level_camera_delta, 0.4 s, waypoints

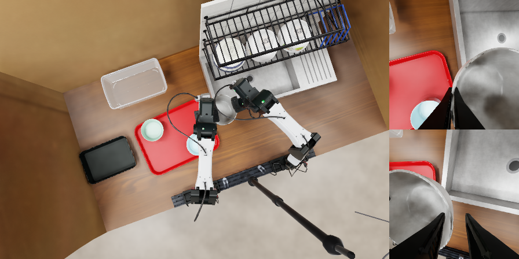R 187 1091 180, -23 97 12, 90 16 40, 33. L 54 1097 141, 9 91 41, 98 -16 14, 5. Camera 1306, -1 100 5, 100 1 0

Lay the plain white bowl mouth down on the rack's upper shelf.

R498500498500499500497 L500501500500500499495
